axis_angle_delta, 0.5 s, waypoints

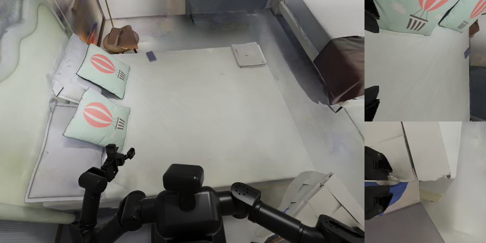R -155 -762 364, 58 -7 -81, -79 -28 -54, 8. L 408 358 279, 81 -15 -57, -16 -99 3, 82. Camera -92 15 1394, 51 -3 -86, -8 -100 -2

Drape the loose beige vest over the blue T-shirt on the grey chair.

right position: -0.3 0.2 -0.3; rotation: 0.66 0.75 -0.02 1.2; gripper: 0.0
left rotation: -0.35 0.75 -0.56 0.2
